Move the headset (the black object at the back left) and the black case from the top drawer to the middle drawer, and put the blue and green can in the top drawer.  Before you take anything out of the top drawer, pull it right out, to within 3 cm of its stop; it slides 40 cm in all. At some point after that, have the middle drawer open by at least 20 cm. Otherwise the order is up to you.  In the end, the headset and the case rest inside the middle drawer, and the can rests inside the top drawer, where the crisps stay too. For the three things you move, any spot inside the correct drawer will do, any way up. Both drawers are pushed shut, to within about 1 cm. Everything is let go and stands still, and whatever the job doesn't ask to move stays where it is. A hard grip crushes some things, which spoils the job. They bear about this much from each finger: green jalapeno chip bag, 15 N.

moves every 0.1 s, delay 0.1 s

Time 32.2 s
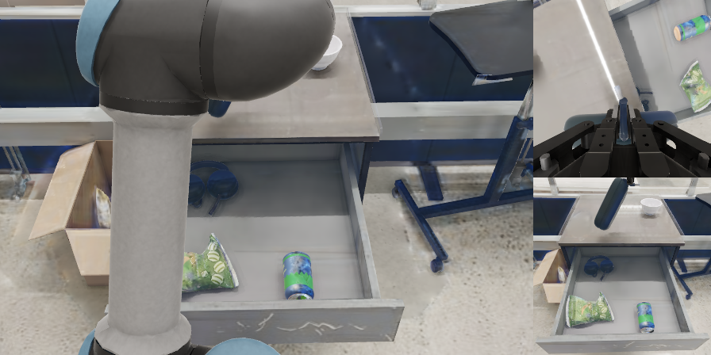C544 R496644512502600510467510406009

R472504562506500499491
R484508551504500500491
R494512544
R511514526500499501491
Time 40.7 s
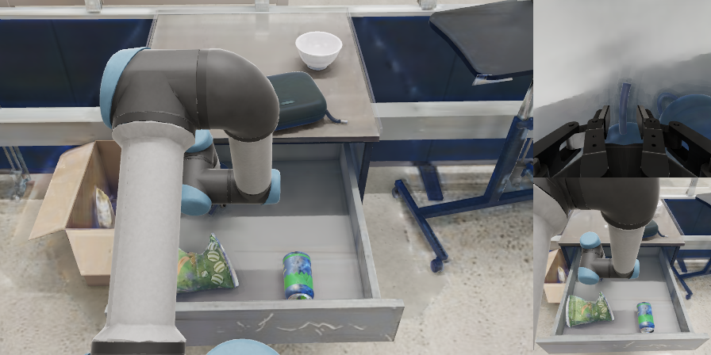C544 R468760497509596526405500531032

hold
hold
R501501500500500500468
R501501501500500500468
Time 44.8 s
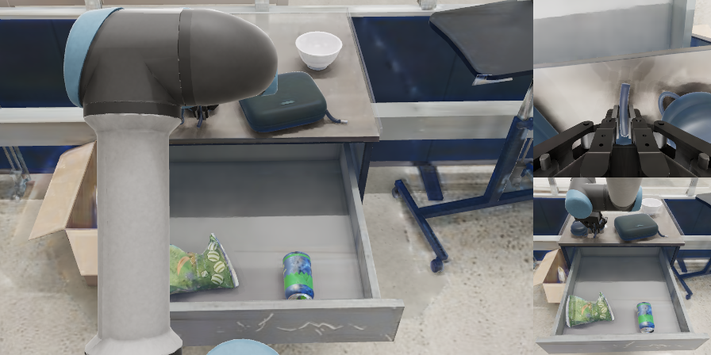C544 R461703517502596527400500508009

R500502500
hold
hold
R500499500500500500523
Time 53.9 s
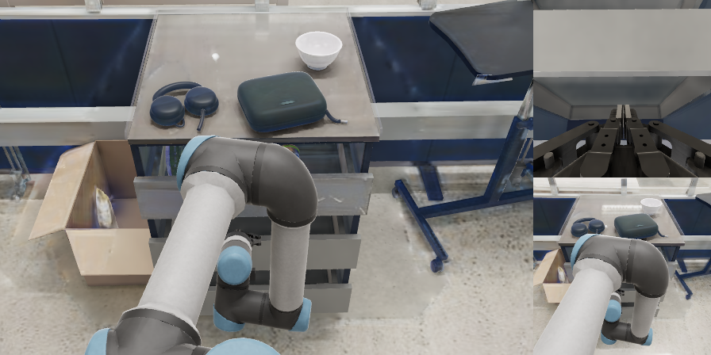C544 R482789496498558582400500497001

R501534540
R499527538
R500524532
R499520525
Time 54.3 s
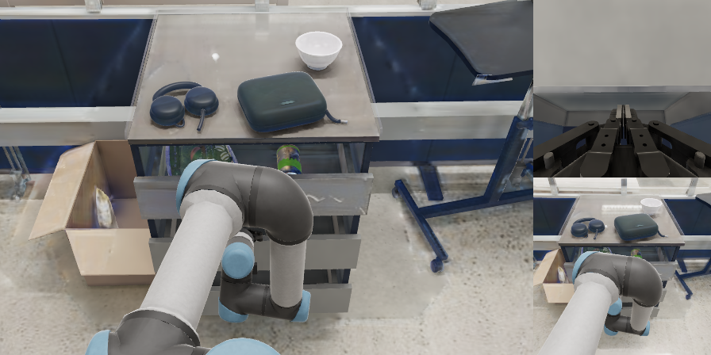C544 R482800509498557582400500497001

R499518522
R499515514
R500513507
R500508501
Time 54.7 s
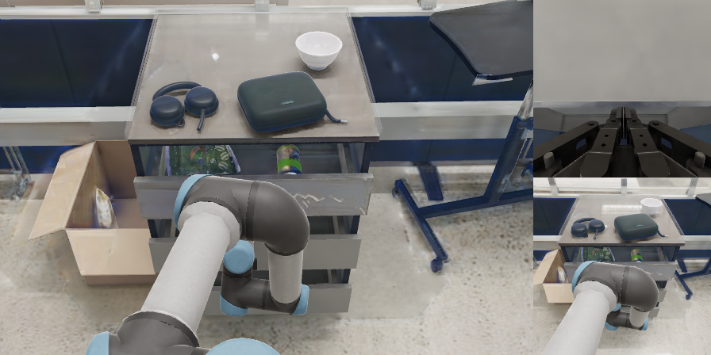C544 R482805515498557582400500497001

R500504501
hold
hold
hold
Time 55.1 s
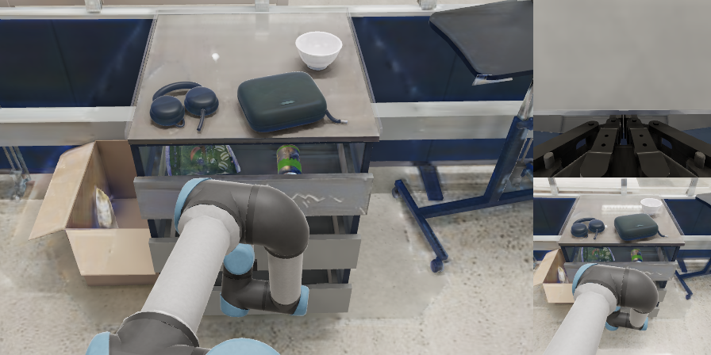C544 R482806515498557582400500497001

R500501497
R500500495
R500500492
R500499493
R501499492
R501499491
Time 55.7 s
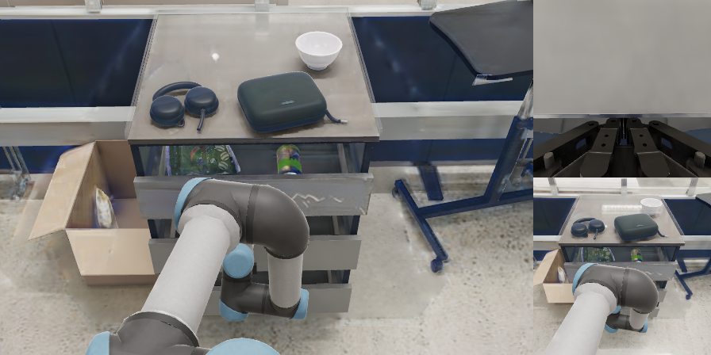C544 R482807513498557582400500497001

R501499482
R502499474
R502500461496500500499
R502501453492500500499
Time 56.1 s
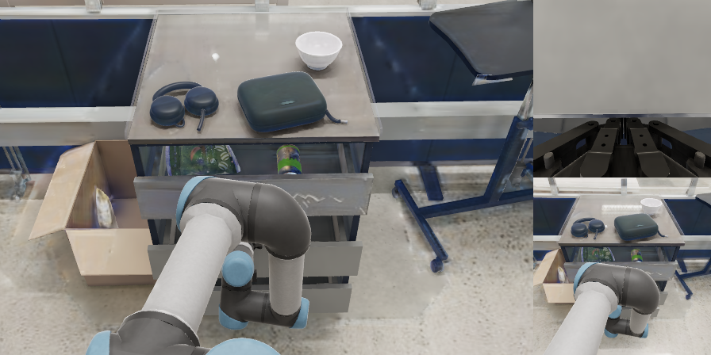C544 R482807504498558582400500497001

R502502445488500500499
R502502444487500500499
R502502442486500500499
R502502442486500499499
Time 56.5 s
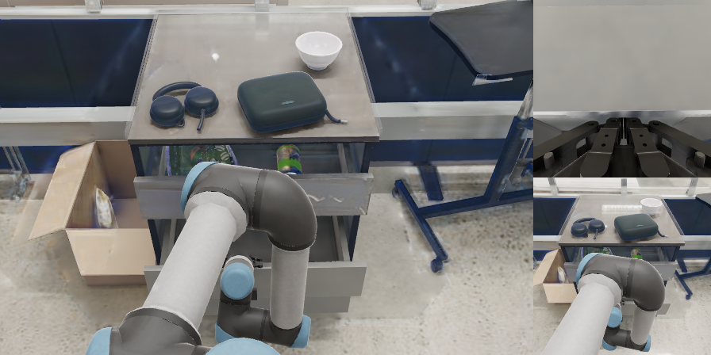C544 R482808483498570572400500498001

R502502442486500499499
R502502442486500499499
R502502441486500500499
R503502441486500500499
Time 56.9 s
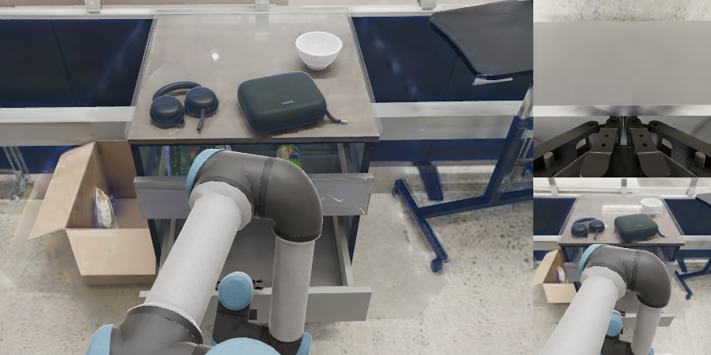C544 R483809460499582557400500498001

R503502441486500500499
R503502442486501500499
R502502442486501499499
R502502442486500499499
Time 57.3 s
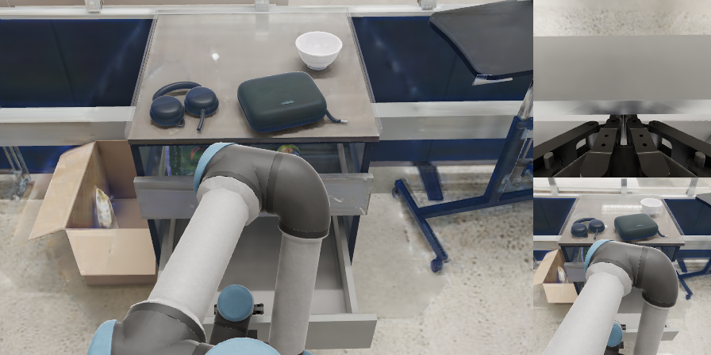C544 R483810441499590544400500498001

R502501446487500499499
R502501450488500500499
R502501462491500500499
R502501469493500500499
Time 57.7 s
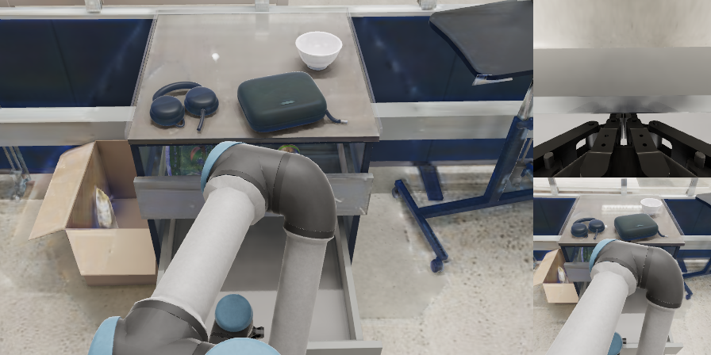C544 R484810423499595530400500498001

R501500480496500500499
R501500484497500500499
R500500492
R500500495
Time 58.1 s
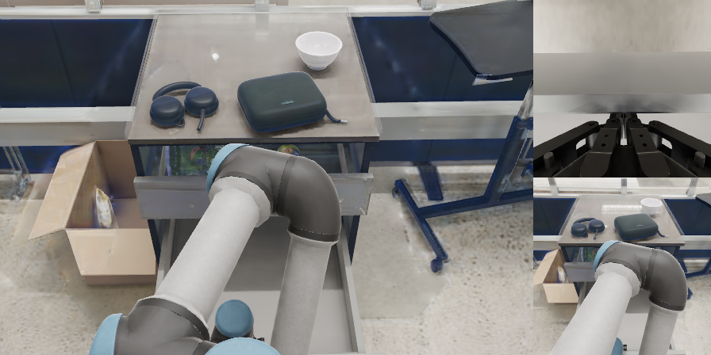C544 R484810417499597526400500498001

hold
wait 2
R501493499
R500486501
R503467505500500500540
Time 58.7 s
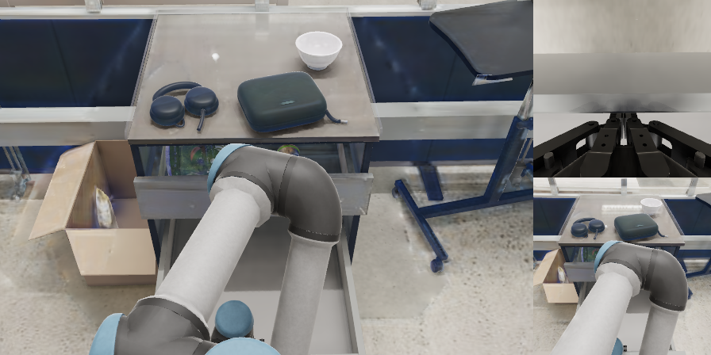C544 R484809417499597526400500498001

R505452510500499500540
R517437520500492500539
R526433528499486499526
R535430534499482499513
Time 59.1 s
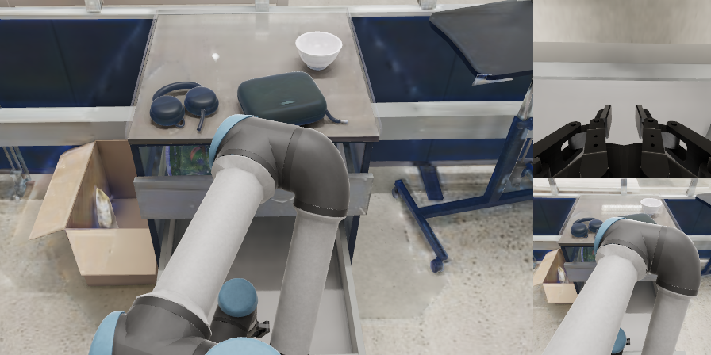C544 R489789422497597524401500489041

R536431534499482499500
R537431535500482499500
R537431535500482499500
R536430535500482499500
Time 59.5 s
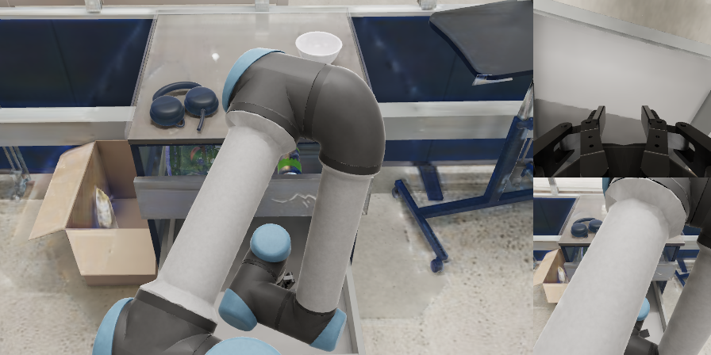C544 R502765434493597521406501467042

R536430534500482499500
R537429535500482499500
R537430535500482499500
R538429535500482499500
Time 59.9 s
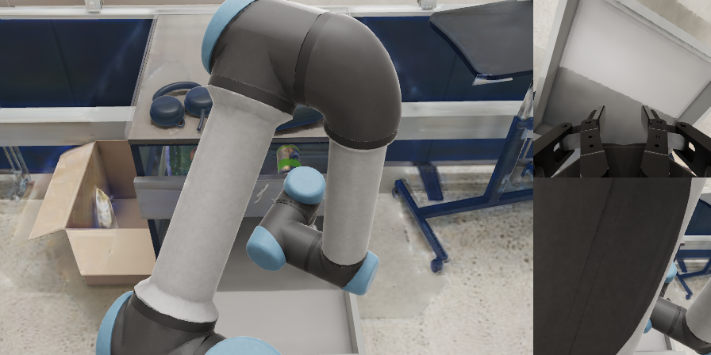C544 R514741445489598518416500447042

R537430534500482499500
R537429534500482499500
R537429535500482499500
R537429535500482498500
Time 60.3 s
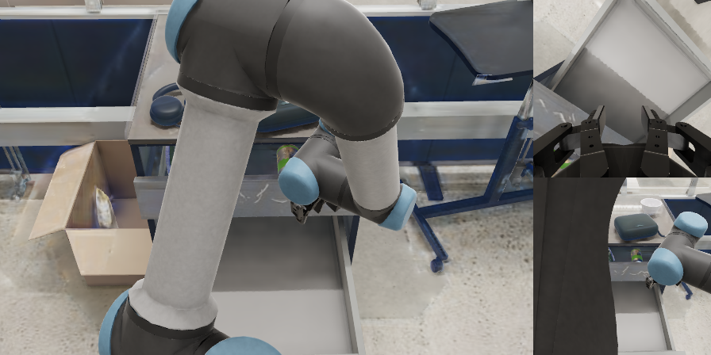C544 R527717456486598513430500429042

R537429535499482498500
R533436542499482498500
R531441550499481499500
R523457564500484498500
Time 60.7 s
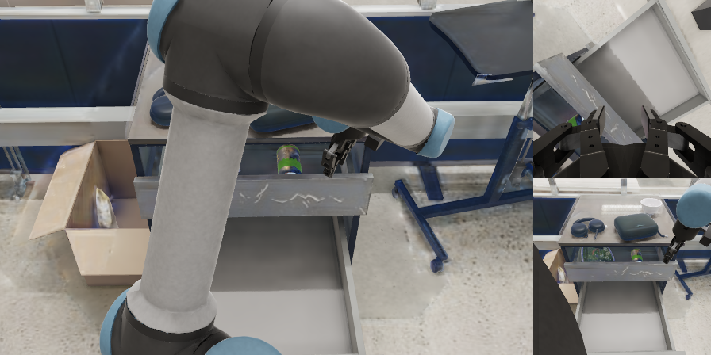C544 R539694471485599508448499415042

R517468572500488497500
R508484579499491496500
R504491580499491496500
R502496573499492497500
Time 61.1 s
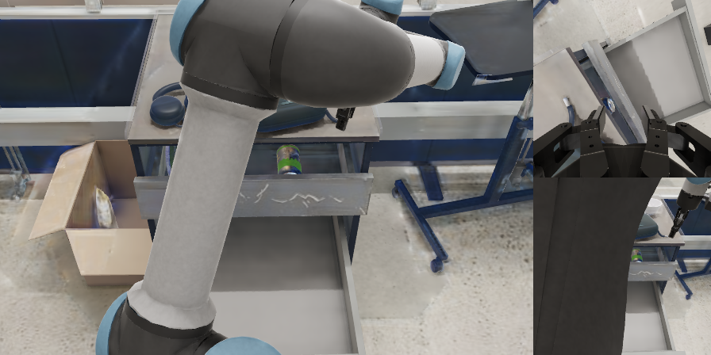C544 R544686498488599505461500408042

R501497565499493498500
R501497544499495498500
R500498531500496499500
R500498512
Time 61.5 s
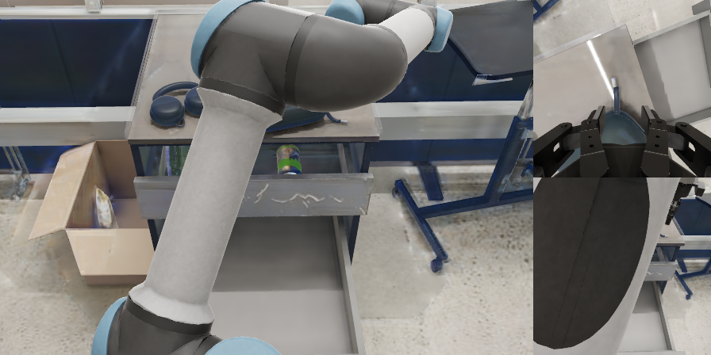C544 R545685516490599503467500406042

R499499506
R499499501
R499498501
R500498501
R499498501
R500497501
R500498501
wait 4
R499506500
R498514500500499500500
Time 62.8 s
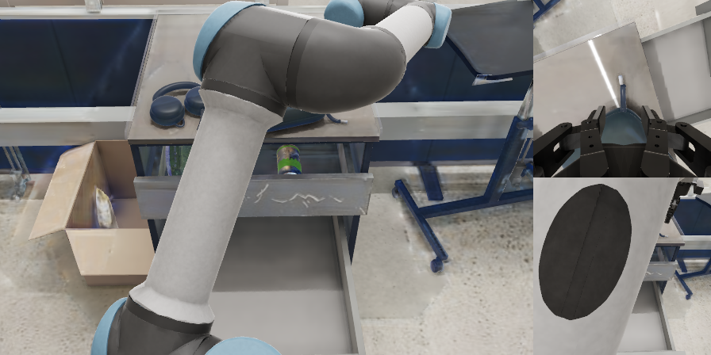C544 R545685518490599503468500405042

R496532500500497500500
R495546500500496500500
R494549500
R495542500
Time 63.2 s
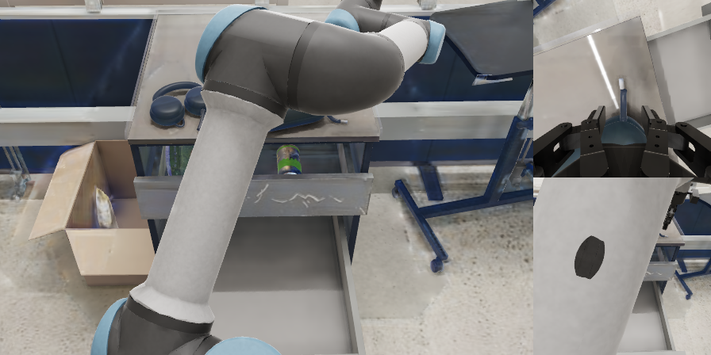C544 R543698518490599504471501404042

R496528499
R497520499
R498511499
R498508499
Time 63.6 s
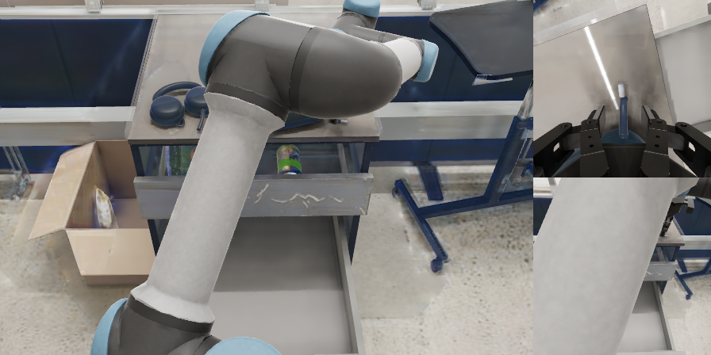C544 R543704519490599504472501404042

R499505498
R499505499
R499504499
R500502500
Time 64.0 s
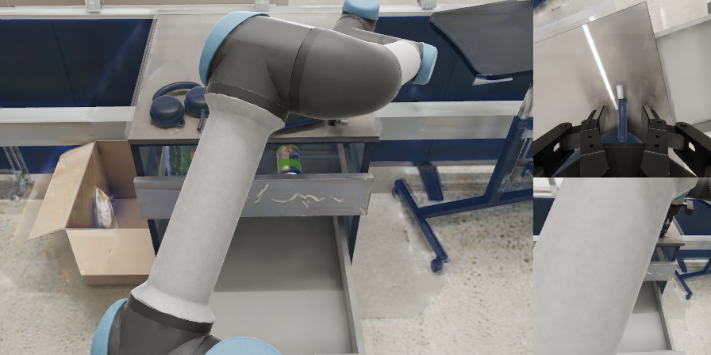C544 R542705518490599503472500404042

hold
hold
R500501500500500500460
R500501500500500500460
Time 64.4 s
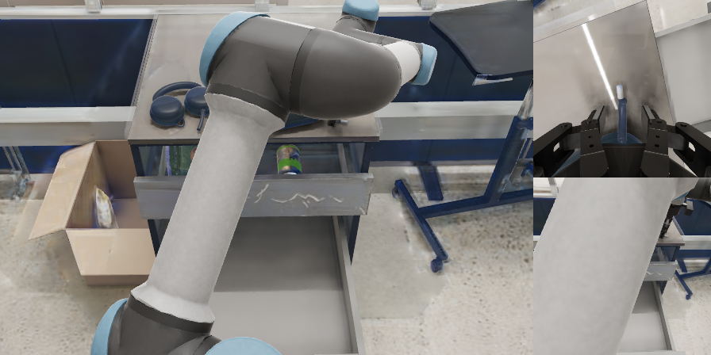C544 R542706518490599503472500404039

R500501500500500500461
R500501499500500500476
R500501499500500500491
R500501499500500500491
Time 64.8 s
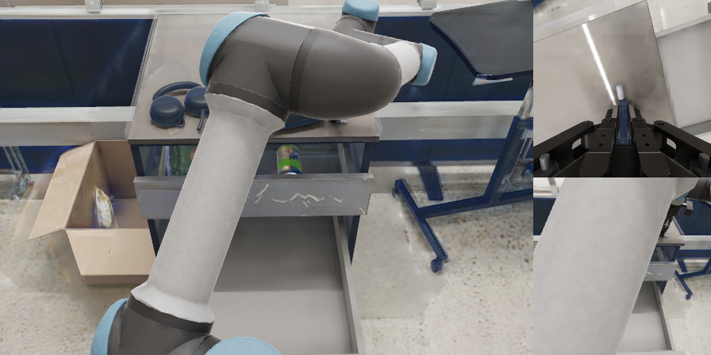C544 R542706518490599503472500404009

R499494500499500500491
R499487500
R498474500
R498465501500501499491
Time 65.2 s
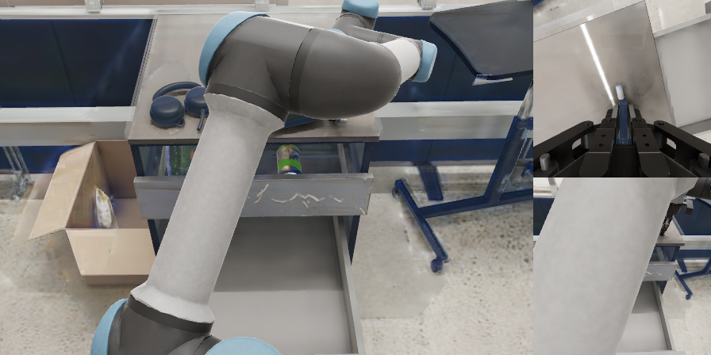C544 R542703518490599502472499404009

R497457502
R496455503
R491449503501501499491
R488444503501502498491
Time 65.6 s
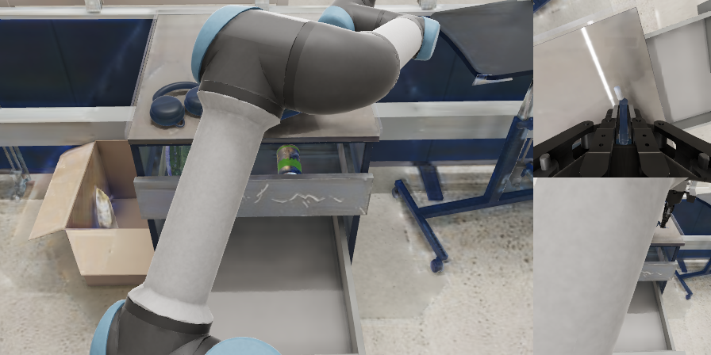C544 R540689518490600501470498404009

R485441503
R485441503
R481442501501501499491
R479442500501502499491
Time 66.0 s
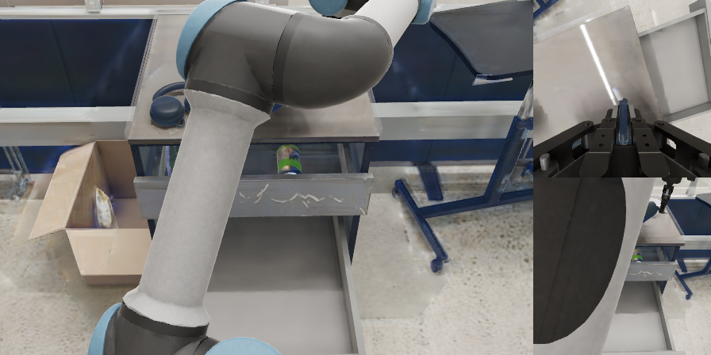C544 R534671519492600501469499405009

R475444498
R473445498501502498491
R472448492
R473449487
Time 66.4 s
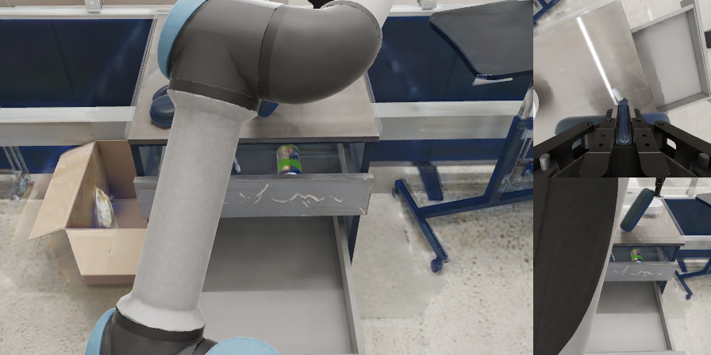C544 R525654518493600501466499406009

R476458470500501499491
R477465457500502499491
R473480441
R467488436501502498491
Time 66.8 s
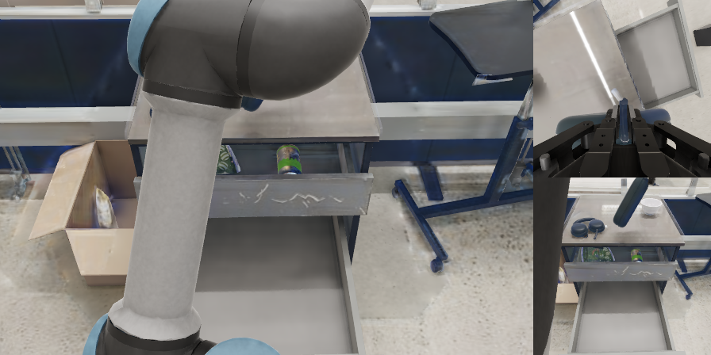C544 R516643504494600500465498406009

R462496430
R462496429501503498491
R462500428
R462503429501503498491
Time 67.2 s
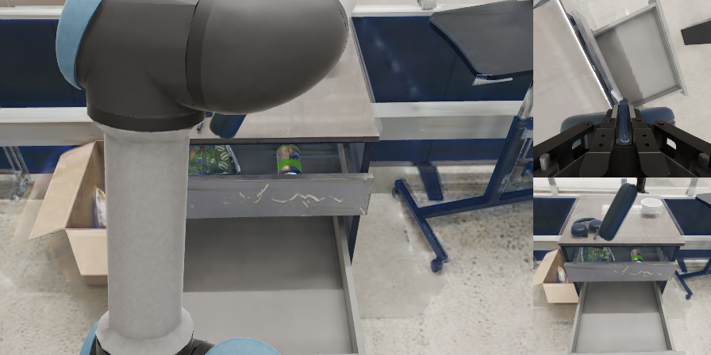C544 R502643478495600501462499408009

R467519438500502498491
R472533447500503498491
R483556468
R490567482500502499491
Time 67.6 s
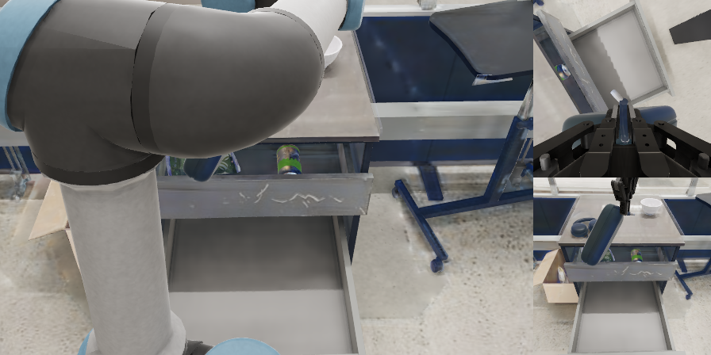C544 R492655458497600500459499409009

R497576495500502498491
R499577498500503498491
R500579501
R500580501500502499491
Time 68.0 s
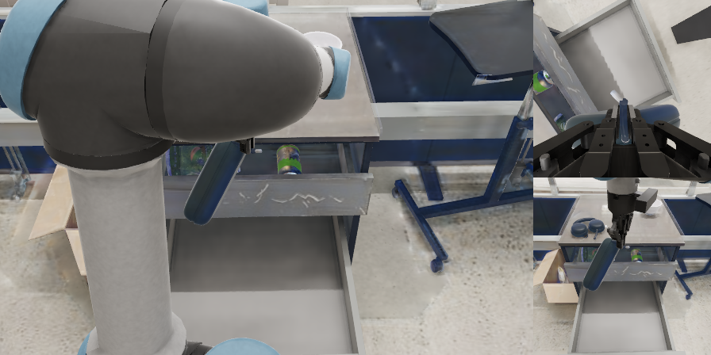C544 R491684457499600500457500410009

R500581501
R500580501500502499491
R500580502
R499580502
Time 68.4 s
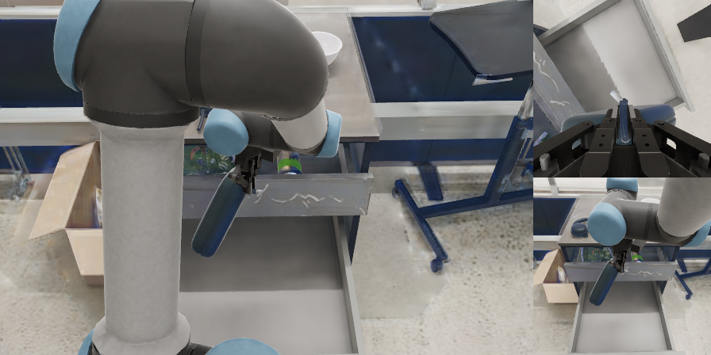C544 R491713458500600500455500411009

R499580502
R500580503
R500576503
R500572503
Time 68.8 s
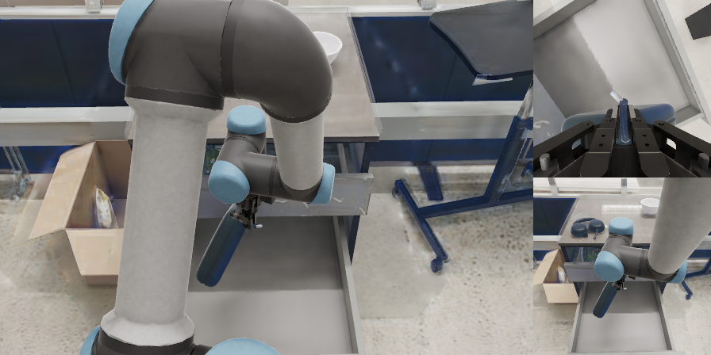C544 R491743459500600500455500411009

R502562501
R504557500
R512540496
R520528492
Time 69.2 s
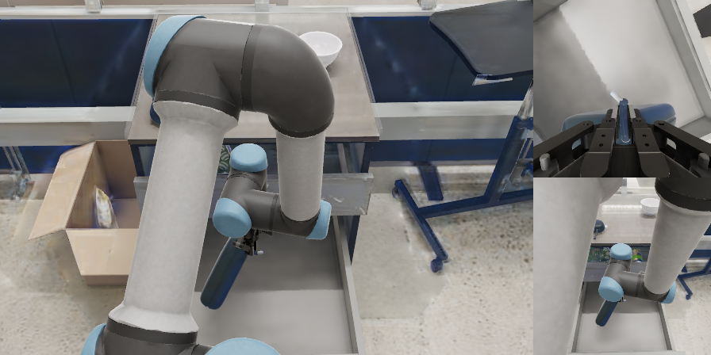C544 R492764458500600499455499411009

R528514489
R530511487500500501491
R533511485
R534513484
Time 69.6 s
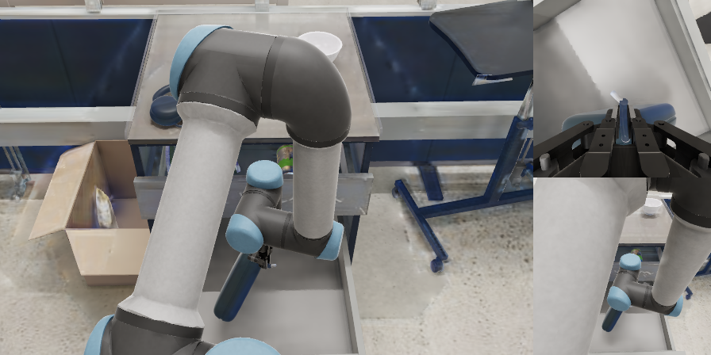C544 R502769453499600499455499411009

R534516484501500501491
R533517484
R536523482
R539527480
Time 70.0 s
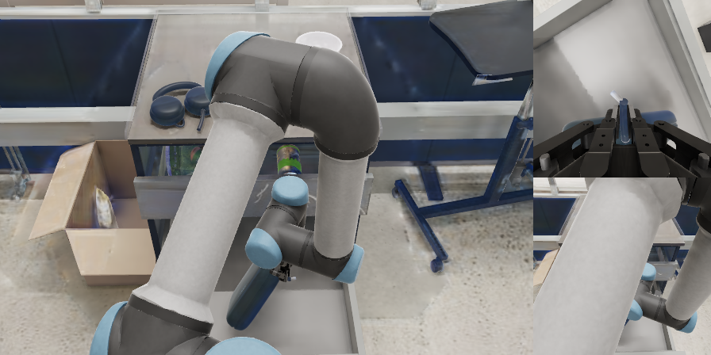C544 R515776447498600500455500411009

R540534479501500501491
R540538480
R537543482
R535545484501500501491
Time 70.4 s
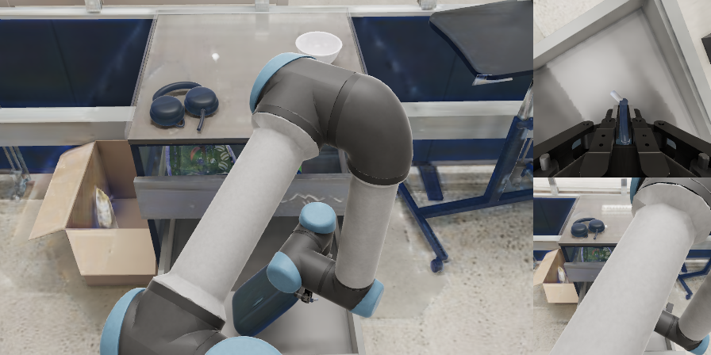C544 R529789440497600501455500411009

R530548487
R527551488501500502491
R522552491
R518551492
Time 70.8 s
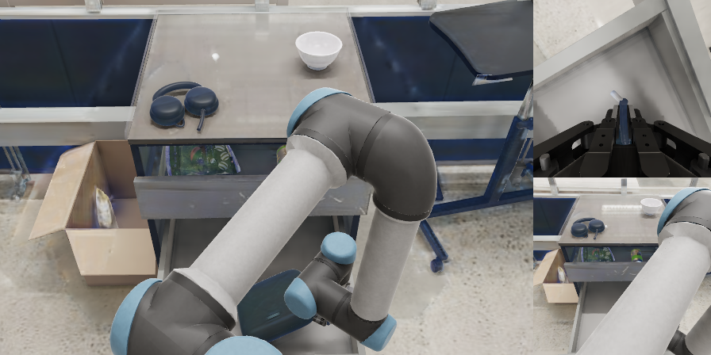C544 R539807435495600502455499411009

R512540495
R509531497
R505519499
R503515501
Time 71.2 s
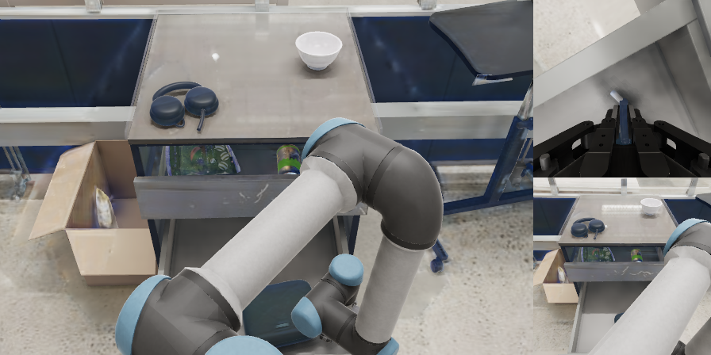C544 R542820433495600502455499411009

R501507501
R502503501
hold
hold
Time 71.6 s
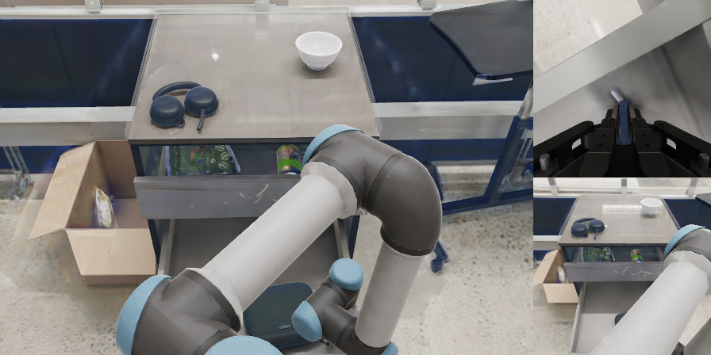C544 R542822433495600502455500411009

R501499501500500500523
R501498501500500500523
R501498501500500500523
R501498501500500500511
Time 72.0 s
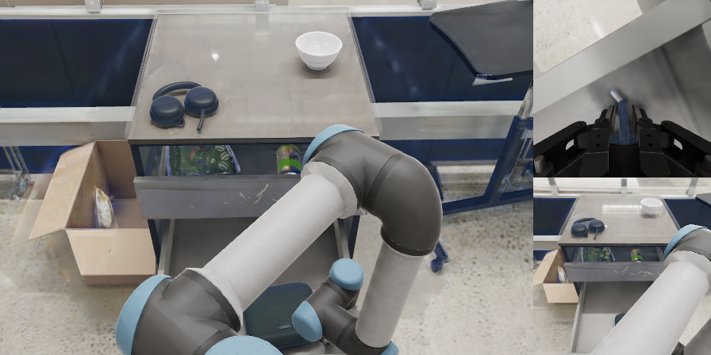C544 R542822433495600502455499411032

R501498501
R501498502
R501498502
R501499501
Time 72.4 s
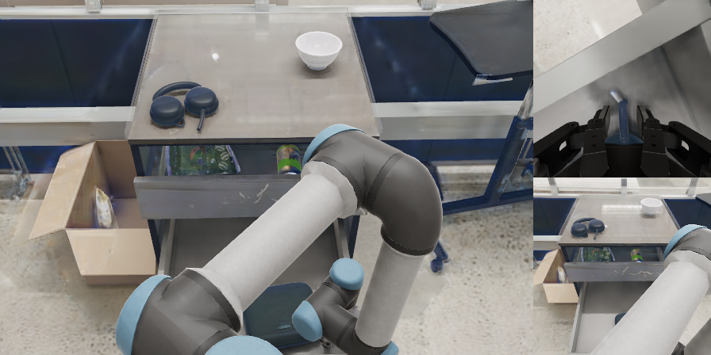C544 R542822433495600502455499411032

hold
hold
R500493500
R500487500
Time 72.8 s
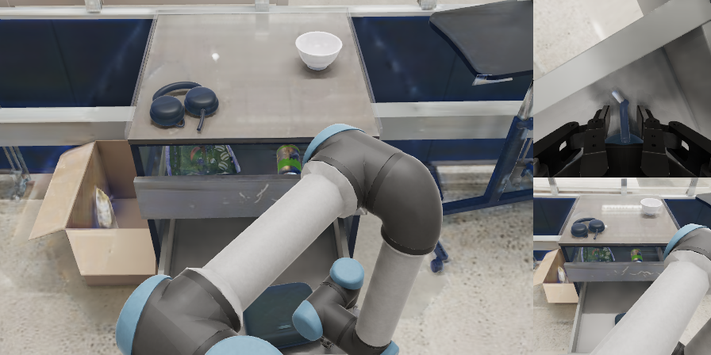C544 R542821433495600502455499411032

R500469500
R500456500
R498437501
R496429503
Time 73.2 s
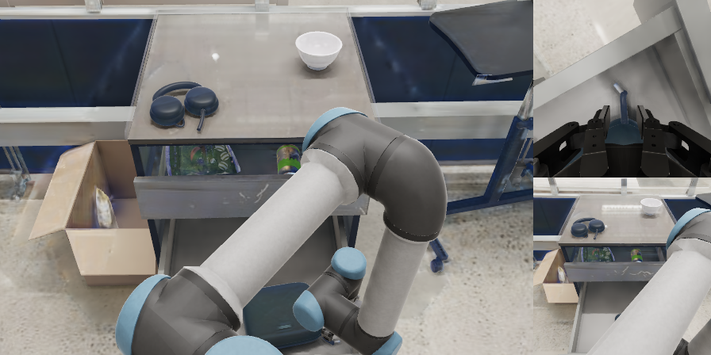C544 R542807433495600502455499411032

R485425509501506500500
R475428514502512500500
R464433519502517501500
R460436522502518502500
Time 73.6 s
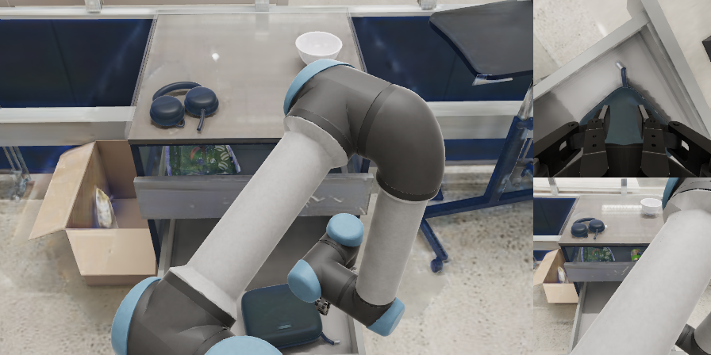C544 R535780437495600504445501417032

R457438524502518502500
R456438524503518502500
R456438523503518501500
R456438523503519501500
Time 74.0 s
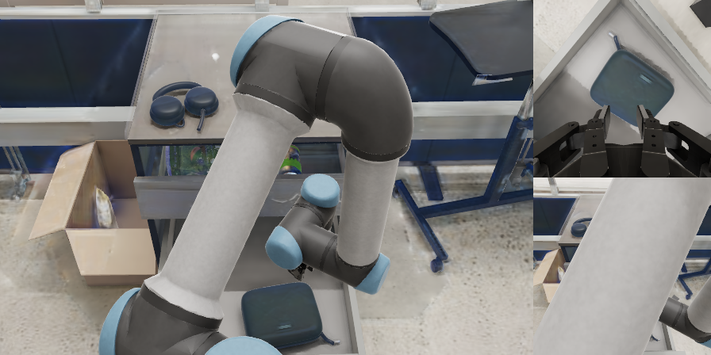C544 R517755447495599509425502434032

R456438523502519501500
R456438523502519502500
R457438523502518502500
R457438524503518502500
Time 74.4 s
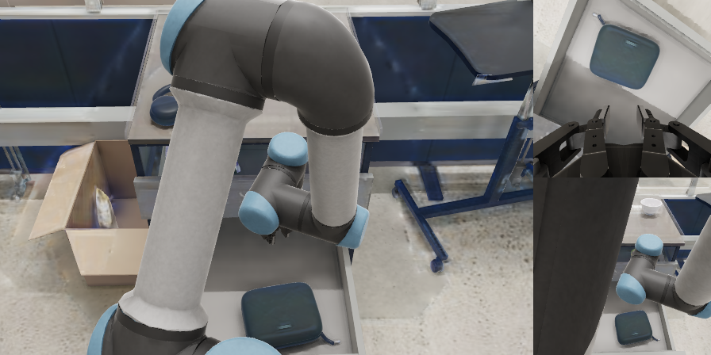C544 R503735454495599512413502451032

R457438524503518501500
R457438524503519501500
R457438525502519501500
R458438525503518502500
